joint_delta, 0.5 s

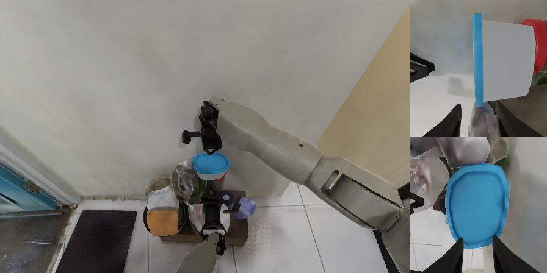R joints -50 -16 64 73 36 -42 87, 618 45 666, 0 5 -100, 99 11 0, 30. L joints -12 8 -31 -85 -78 32 -21, 507 40 570, 100 3 -1, -1 1 -100, 35. Torso joints -472. Base. Camera 157 59 1318, 63 0 -78, 0 -100 -1

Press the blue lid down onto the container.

done
